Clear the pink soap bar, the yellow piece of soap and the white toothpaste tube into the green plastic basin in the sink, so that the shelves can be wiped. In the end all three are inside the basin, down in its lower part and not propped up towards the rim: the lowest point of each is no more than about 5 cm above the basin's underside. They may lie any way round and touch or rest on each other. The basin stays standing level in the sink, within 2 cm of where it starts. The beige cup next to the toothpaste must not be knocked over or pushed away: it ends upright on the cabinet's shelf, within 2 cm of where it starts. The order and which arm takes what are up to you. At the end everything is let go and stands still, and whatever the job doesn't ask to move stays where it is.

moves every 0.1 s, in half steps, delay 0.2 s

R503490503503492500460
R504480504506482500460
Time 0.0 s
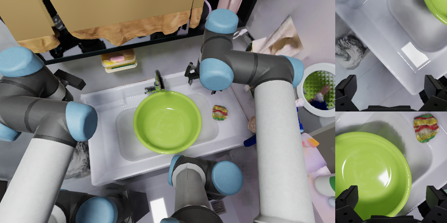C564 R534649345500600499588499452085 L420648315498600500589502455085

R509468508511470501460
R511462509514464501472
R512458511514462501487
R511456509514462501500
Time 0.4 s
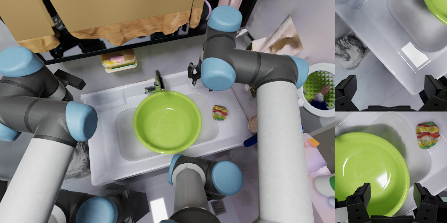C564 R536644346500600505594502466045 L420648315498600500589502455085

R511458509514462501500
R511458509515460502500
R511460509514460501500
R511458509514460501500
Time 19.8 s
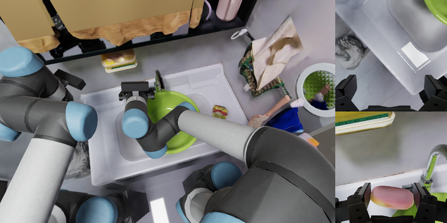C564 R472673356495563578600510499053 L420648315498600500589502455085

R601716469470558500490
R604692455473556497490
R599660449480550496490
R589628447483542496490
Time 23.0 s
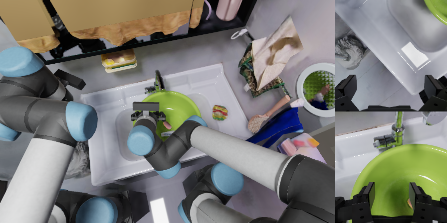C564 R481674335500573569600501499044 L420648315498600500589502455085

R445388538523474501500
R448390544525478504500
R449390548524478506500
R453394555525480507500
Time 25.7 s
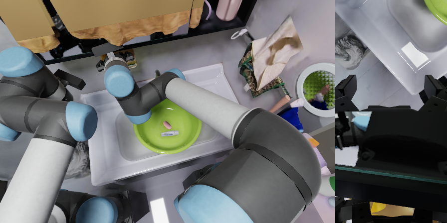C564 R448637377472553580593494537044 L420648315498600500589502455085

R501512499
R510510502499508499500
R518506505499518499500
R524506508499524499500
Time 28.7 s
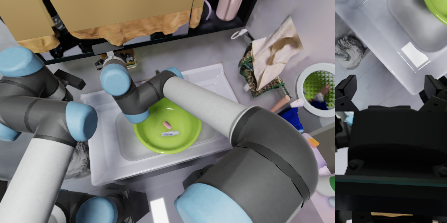C564 R448638377476557579595499530044 L420648315498600500589502455085

R501504501
R501504501501500501460
R501502501500500500460
R501502501500500500460
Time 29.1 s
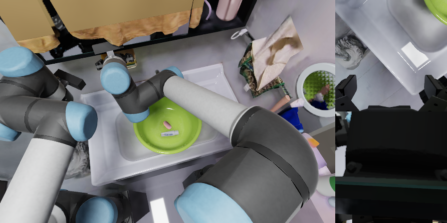C564 R448639377475557578595500530044 L420648315498600500589502455085

R500504500499500499471
R500504500500500500472
R500504500500500500472
R500504500500500500472
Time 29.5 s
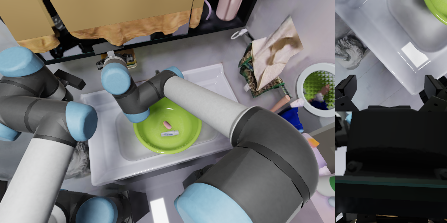C564 R448638377475557579595500530028 L420648315498600500589502455085

hold
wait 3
R500494500506500500490
R500486500511500503490
R502474496521500505490
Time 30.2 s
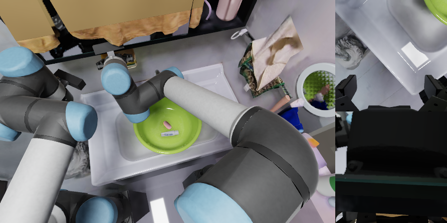C564 R448638377475556579595500530028 L420648315498600500589502455085

R506470492526500509490
R508466488529500509490
R508464488531500510490
R503476492519500507490
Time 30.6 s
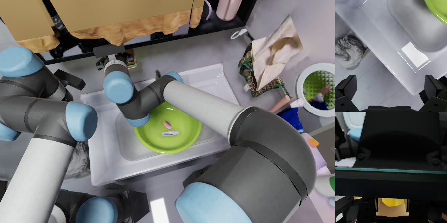C564 R449633376473542586595500530028 L420648315498600500589502455085

R502490496510500502490
hold
hold
hold
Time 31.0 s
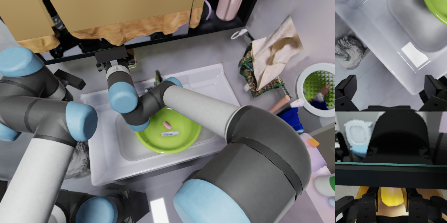C564 R450630375472534590595500530028 L420648315498600500589502455085

hold
R508494485
R530486444496500498490
R560482396493500498490
R580484364490500498490
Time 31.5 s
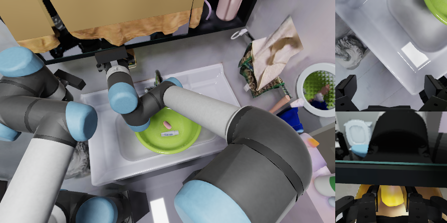C564 R451630372472535589595500530028 L420648315498600500589502455085

R581496369490500498490
R560500406493500498490
R529500455
R509498489
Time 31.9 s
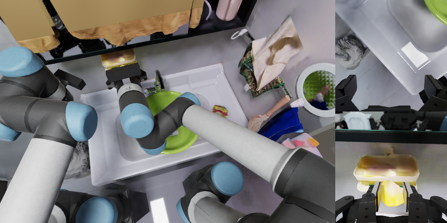C564 R465629350473541587595500530028 L420648315498600500589502455085

hold
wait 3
R498514504499500499490
R496562517493500495490
R495632531482500489490
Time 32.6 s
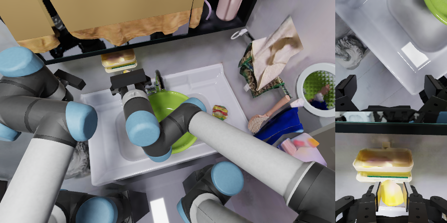C564 R466629349473541587595500530028 L420648315498600500589502455085

R505698539473498484490
R520746531467498481490
R539772513461498481490
R557780486457498482490
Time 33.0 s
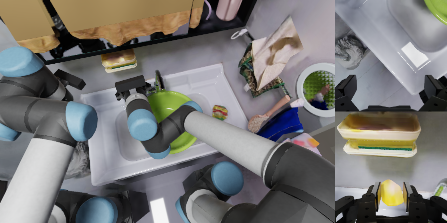C564 R466659354476555580595496531028 L420648315498600500589502455085

R570766459454498485490
R577738433454500488490
R572698419457500491490
R564652416462502494490
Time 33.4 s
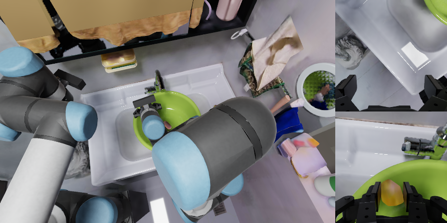C564 R478708349482577561594495533028 L420648315498600500589502455085

R549606429472500498490
R532562452482502500490
R514526480492500500490
R503508495
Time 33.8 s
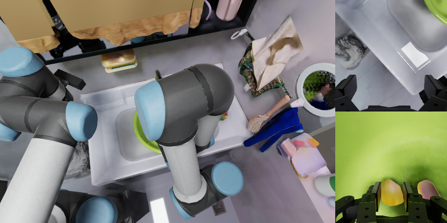C564 R487730335484588545594500533028 L420648315498600500589502455085

hold
hold
hold
hold
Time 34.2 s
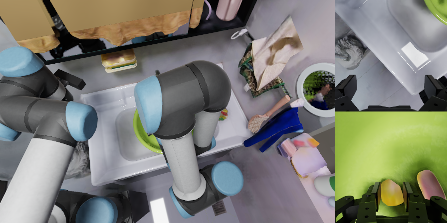C564 R488731335485588544594500533028 L420648315498600500589502455085

R500496500500500500514
R500492500500500500514
R500488500500500500514
R500488500500500500509
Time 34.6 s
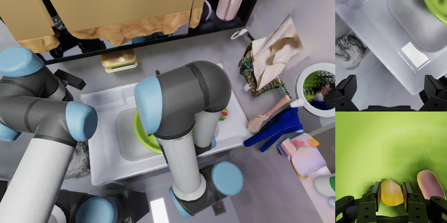C564 R488730335485588544594500533032 L420648315498600500589502455085

R500478497
R500468494
R505434488
R508408482499504501500
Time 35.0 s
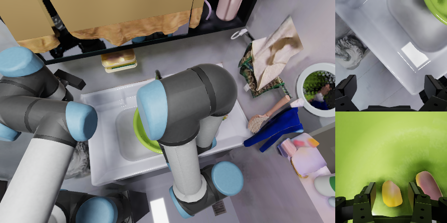C564 R488727334485588544594500533041 L420648315498600500589502455085

R517382480494510500500
R522378480490516498500
R528372480489520497500
R531372480487522498500
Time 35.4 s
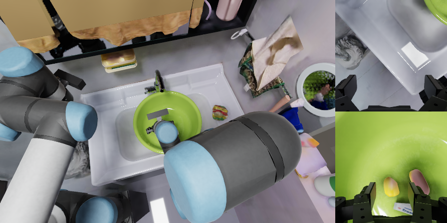C564 R490709331487590541596500529041 L420648315498600500589502455085

R532372482487524498500
R532372482487524498500
R526390484489520497500
R523406487490516498500
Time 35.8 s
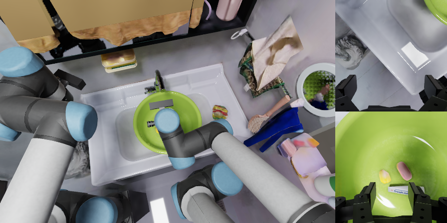C564 R496686327495594535599500515041 L420648315498600500589502455085

R513450494494510500500
R507476499
hold
hold
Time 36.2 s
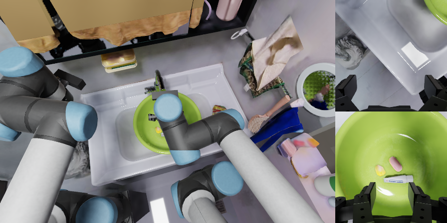C564 R499675325498595531600500507041 L420648315498600500589502455085

hold
hold
hold
hold
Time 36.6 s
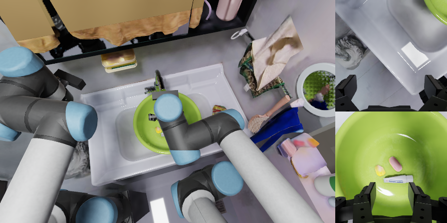C564 R499675325498595531600500507041 L420648315498600500589502455085

hold
hold
hold
hold
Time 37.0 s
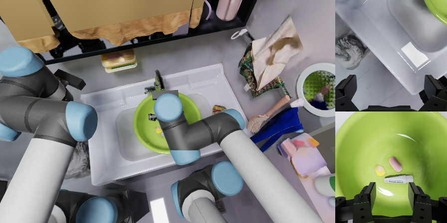C564 R499675325498595531600500507041 L420648315498600500589502455085

hold
hold
hold
hold
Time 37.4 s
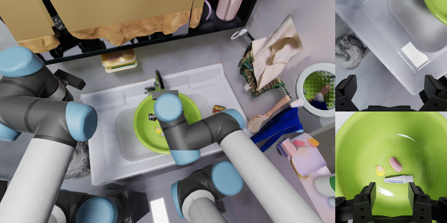C564 R499675325498595531600500507041 L420648315498600500589502455085

done
